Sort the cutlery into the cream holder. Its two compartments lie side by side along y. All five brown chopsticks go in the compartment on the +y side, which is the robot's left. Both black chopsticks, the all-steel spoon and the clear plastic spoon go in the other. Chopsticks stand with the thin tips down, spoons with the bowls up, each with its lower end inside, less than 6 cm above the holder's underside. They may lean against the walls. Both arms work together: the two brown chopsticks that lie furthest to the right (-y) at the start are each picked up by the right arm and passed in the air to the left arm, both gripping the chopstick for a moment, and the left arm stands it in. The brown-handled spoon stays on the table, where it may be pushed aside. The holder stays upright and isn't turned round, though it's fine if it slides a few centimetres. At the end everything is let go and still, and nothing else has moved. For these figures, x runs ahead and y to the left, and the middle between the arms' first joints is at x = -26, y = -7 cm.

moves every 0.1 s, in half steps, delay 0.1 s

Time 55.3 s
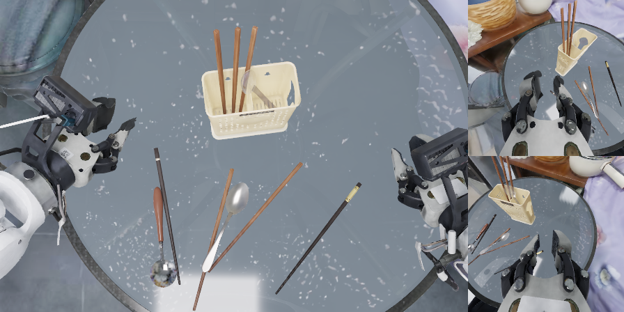C577 R559684299463551578589495545025e631619197 L456687307554550568579497439023e382590243

L485500493
L485498493498500502500
L490500495
L496500496
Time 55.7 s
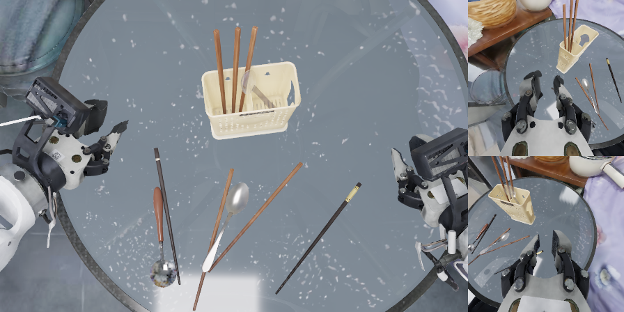C577 R559684299463551578589495545025e631619197 L453687306553552567579498439023e381589241

hold
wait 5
R506496496486506497500
R509492491472510494500
R506478496472510494500
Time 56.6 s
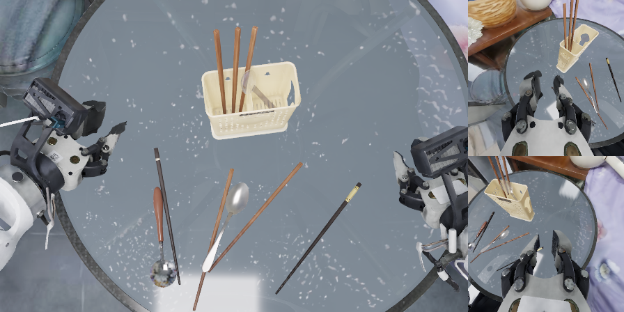C577 R560685297468561572591498542024e631618198 L453687306553552567579497439023e381588241

R508476497472512494500
R508476495471512492506
R506474498471510492506
R506476498472510494506
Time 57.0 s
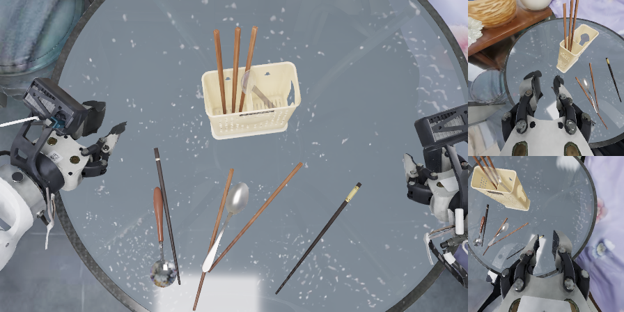C577 R563682294479580556595502532029e630616203 L453687306553552567579497439023e381588241

R510476499472512494500
R510478499471512492500
R508478499471512492500
R506480498470512494500
